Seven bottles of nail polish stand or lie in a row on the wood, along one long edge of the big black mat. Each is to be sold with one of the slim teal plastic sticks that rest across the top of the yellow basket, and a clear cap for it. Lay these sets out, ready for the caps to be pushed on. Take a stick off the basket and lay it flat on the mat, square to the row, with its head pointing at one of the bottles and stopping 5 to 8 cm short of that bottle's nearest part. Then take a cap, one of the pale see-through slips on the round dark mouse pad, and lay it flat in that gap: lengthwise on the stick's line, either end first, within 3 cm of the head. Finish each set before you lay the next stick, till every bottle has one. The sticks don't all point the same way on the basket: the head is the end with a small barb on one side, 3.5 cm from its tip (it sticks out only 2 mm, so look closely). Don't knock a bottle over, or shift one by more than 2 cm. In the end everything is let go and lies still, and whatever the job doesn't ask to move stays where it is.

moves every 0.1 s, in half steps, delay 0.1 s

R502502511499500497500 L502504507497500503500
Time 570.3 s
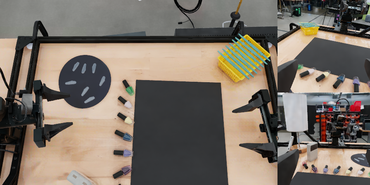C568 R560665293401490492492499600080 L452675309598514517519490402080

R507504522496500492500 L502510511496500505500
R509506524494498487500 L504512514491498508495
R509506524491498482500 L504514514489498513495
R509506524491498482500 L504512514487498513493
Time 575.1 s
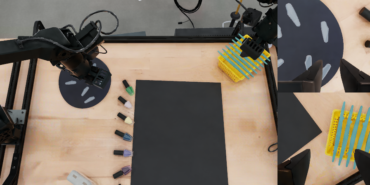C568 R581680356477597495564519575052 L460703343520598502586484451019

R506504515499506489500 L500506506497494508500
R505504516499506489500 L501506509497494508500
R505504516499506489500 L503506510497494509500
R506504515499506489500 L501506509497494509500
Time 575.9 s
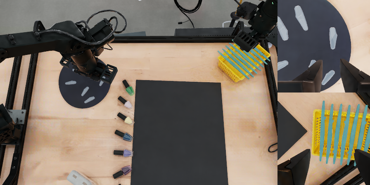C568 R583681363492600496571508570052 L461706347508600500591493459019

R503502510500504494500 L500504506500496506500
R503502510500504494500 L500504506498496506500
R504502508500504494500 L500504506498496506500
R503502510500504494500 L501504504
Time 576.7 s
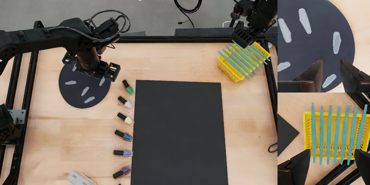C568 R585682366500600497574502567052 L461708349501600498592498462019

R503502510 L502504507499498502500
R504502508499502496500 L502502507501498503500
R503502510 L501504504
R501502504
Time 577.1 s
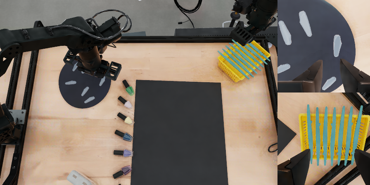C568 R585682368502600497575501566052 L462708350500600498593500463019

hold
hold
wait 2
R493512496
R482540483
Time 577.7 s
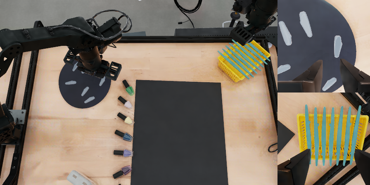C568 R585683369502600497575500566052 L462709350499600498593500463019

R471572467
R469590454
R476586452
R485558463
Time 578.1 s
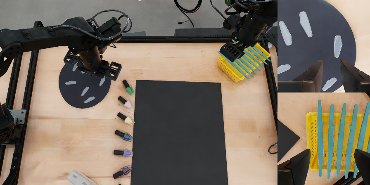C568 R581697361503600497575500566052 L462709350499600498593500463019

R495526484
R499504497
hold
hold
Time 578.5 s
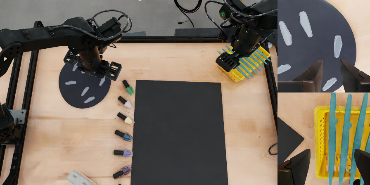C568 R580702358503600497575500566052 L462709350499600498593500463019

hold
hold
R500504500500502500461
R501508498500502500461
R501510498500500500474
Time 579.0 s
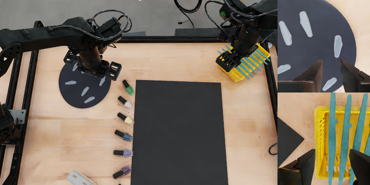C568 R580702358503600497575500566030 L462709350499600498593500463019

R501510498500500500493
R502510501
R503512499
R503514499
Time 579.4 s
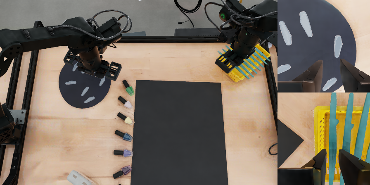C568 R580704358502600497576500566014 L462709350499600498593500463019

R502516501
R500514500
R500512500
R500506500500500500493
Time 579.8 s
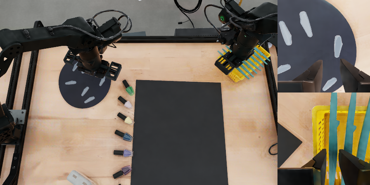C568 R580706358502600497576500565014 L462709350499600498593500463019

R501504498500500500493
hold
hold
R502490501
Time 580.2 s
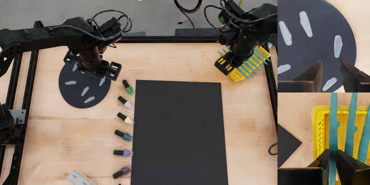C568 R580707358502600498576500565006 L462709350499600498593500463019

R502478501
R500470500500500500506
R500470500
R500476500
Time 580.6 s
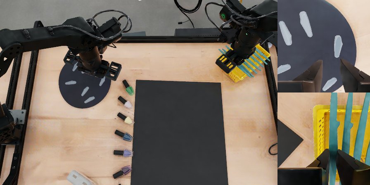C568 R580703358502600497576500565007 L462709350499600498593500463019

R500480500
R500490500
R500496500
hold
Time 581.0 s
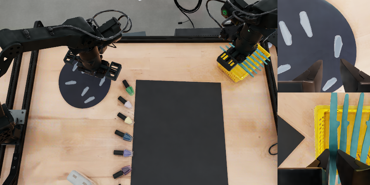C568 R580700358502600497576500565007 L462709350499600498593500463019

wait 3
R494500498
R479500495500496500500
R455500489500490500500
R431502479500484500500
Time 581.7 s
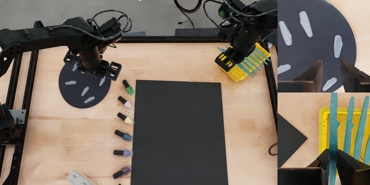C568 R577700357503600497574500567007 L462709350499600498593500463019

R412502468500480500500
R395504454500478500500
R385506436500474500500
R378508417500472500500
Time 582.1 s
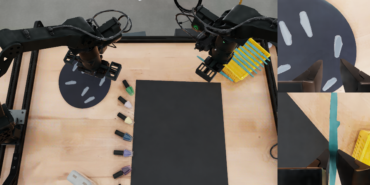C568 R559701349503600498564499577007 L462709350499600498593500463019

R375512394500470500500
R378514374500468500500
R389518355500468500500
R403520338500468500500
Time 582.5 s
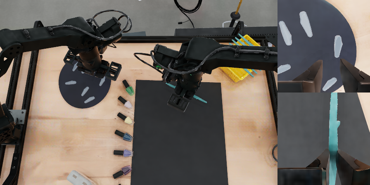C568 R534704327504600499545499589007 L462709350499600498593500463019

R419524327500468500500
R438524323500468500500
R459524323500470500500
R476524329500472500500
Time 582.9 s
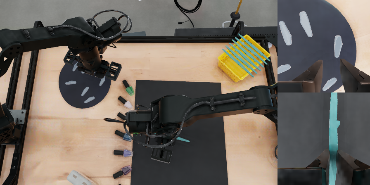C568 R520709293504600501524498597007 L462709350499600498593500463019

R492524343500476500500
R502522363500480500500
R508520389500484500500
R510514421500488500500
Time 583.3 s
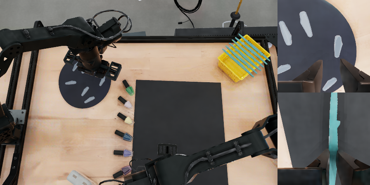C568 R518713263504600502508498600007 L462709350499600498593500463019

R507508454500494500500
R504504482
hold
hold
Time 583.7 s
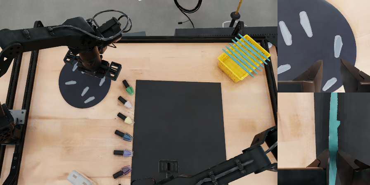C568 R520715255504600502504498600007 L462709350499600498593500463019

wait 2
R499512502 L504508501
R498522506 L508516501
R499524504 L510522501
R499520502 L510522501
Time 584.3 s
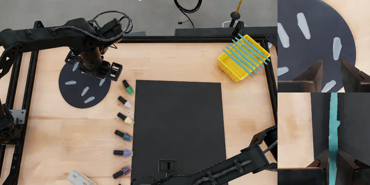C568 R520718255504600502504498600007 L463711350499600498593500463019

R502514501 L509520503
R502510501 L509520503499502502500
R500504500500498500514 L512520502
R500502500500498500506 L512522502
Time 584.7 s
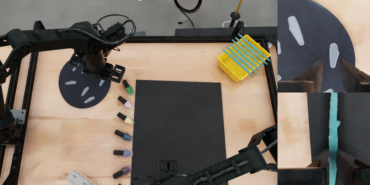C568 R520720256504600502504498600008 L464715350498600498593501463019

R500492500 L508520503
R501480498 L504518501
R500472500 L500514500
R498470499 L499510502
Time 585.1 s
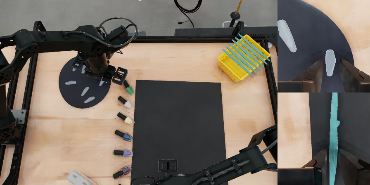C568 R520718256504600502503498600013 L466719350498600498592501462019

R503476503 L500506500500500500487
R503480505 L500504500500500500487
R507482511 L500502500500500500494
R510484514
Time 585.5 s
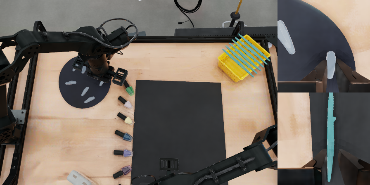C568 R520713256504600502504498600013 L466720350499600498592501462007

R507490511
R509490511 L498490499
R511486518 L500480500
R512484521 L500472500
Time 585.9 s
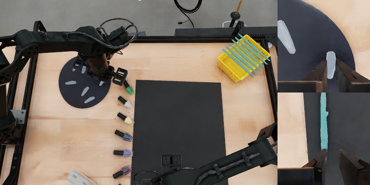C568 R522711259504600502503498600013 L466719350499600498592501462008

R512482521 L502472501
R514482522 L502472501
R514482522 L501474503
R511486517 L499478502
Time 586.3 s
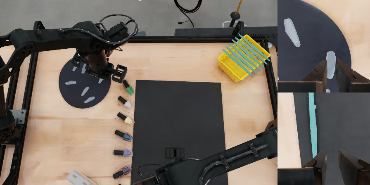C568 R524707263504600502504498600013 L466714350498600498592501462008

R508488513 L500480500
R506494508 L500490500
R501498503 L502496501
hold
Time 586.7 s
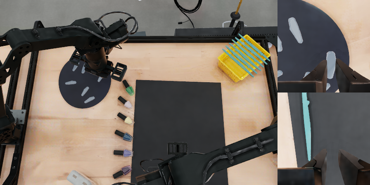C568 R525705265504600502504498600013 L466711350498600498592501462008

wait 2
R499498508500502500500
R497496528500506500500
R495496559500510500500
R495494589500516500500
R502494613500520500500
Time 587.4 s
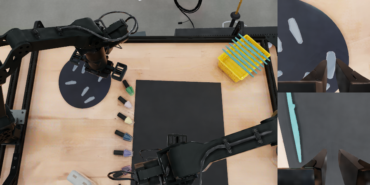C568 R525705273504600501509498600013 L466711350499600498592501462008

R508492632500524500500
R521492649500526500500
R535492658500528500500
R553492662500530500500
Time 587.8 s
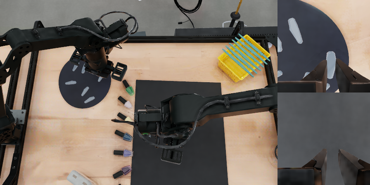C568 R527703300504600500526499597013 L466711350499600498593501462008

R571494659500532500500
R586496652500534500500
R599496639500534500500
R608498625500534500500
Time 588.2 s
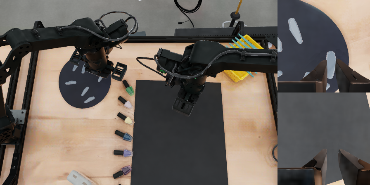C568 R542702331504600498547500588013 L466711350499600498593501462008

R614498606502532501500
R616502588500530500500
R612502570500528500500
R604502554500524500500
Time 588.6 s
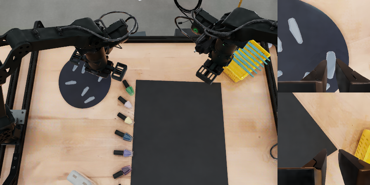C568 R564701351503600498566500576013 L466711350499600498593501462008

R590502539500520500500
R573502527500518500500
R554502516500512500500
R533502509500508500500
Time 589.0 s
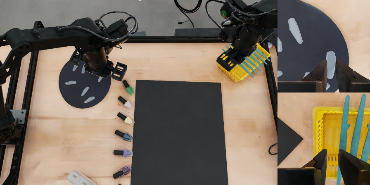C568 R581702359502600497575500566013 L466711350499600498593501462008

R512500502
hold
hold
hold
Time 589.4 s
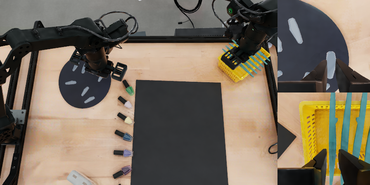C568 R584702359502600497577500564013 L466711350499600498593501462008

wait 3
L506498494500502500500
L526498479500512500500
L551496456500524500500
L572498431500536500500
L585498404500546500500
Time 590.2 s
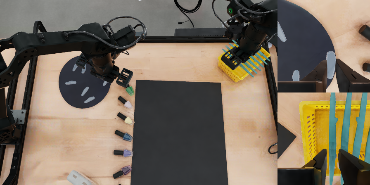C568 R584702359502600497577500564013 L473710344498600498588501452008

L592498379501554498500
L590498353500560500500
L582500333500564500500
L567500320500564500500
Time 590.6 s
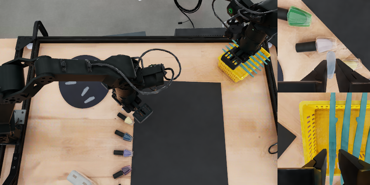C568 R584702359502600497577500564013 L490710319498600499564501423008

L547502311500564500500
L528504311498562499500
L509504319498558499500
L496504338500550500500
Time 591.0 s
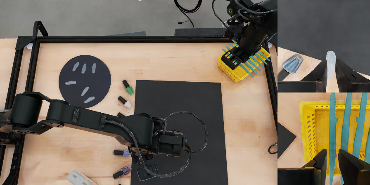C568 R584702359502600497577500564013 L498711281498600500524500403008

L486504366500540500500
L483504401500530500500
L490502442500518500500
L495502477500508500500
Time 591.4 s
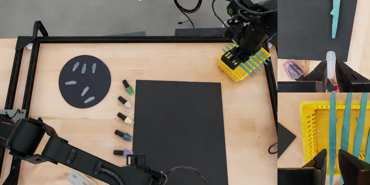C568 R584702359502600497577500564013 L495712257497600500499500400008

hold
hold
hold
hold
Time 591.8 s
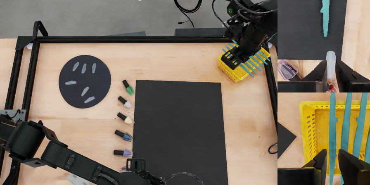C568 R584702359502600497577500564013 L495713255497600500497500400008

R500512500 L503508503
R501522503 L502518507
R501518503 L501514504
R502514501 L500514506
R500514500 L502518507
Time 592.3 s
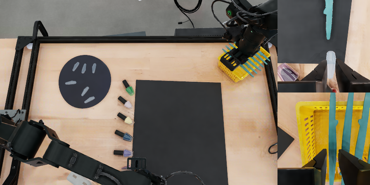C568 R584705360502600497577500564013 L495715256497600500497500400008

R500512500 L501516504
R500508500 L501512503
R502508501 L500514500
R502506501500498500494 L500514500
